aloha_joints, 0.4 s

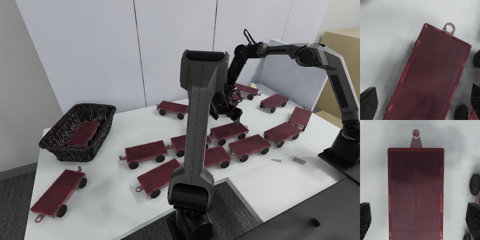R joints 19 129 -111 10 62 -41, 473 -106 104, 16 24 -96, 83 -56 0, 94. L joints -37 114 -74 -32 41 52, 301 -15 93, 1 -46 -89, -91 -38 19, 93. Camera -229 435 569, 74 -33 -58, -41 -91 0
[-0.644, 1.982, -1.298, -0.552, 0.724, 0.909, 0.94, 0.332, 2.256, -1.932, 0.169, 1.080, -0.723, 0.94]

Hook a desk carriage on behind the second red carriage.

[-0.715, 2.027, -1.375, -0.586, 0.707, 1.124, 0.94, 0.336, 2.271, -1.930, 0.163, 1.087, -0.718, 0.94]
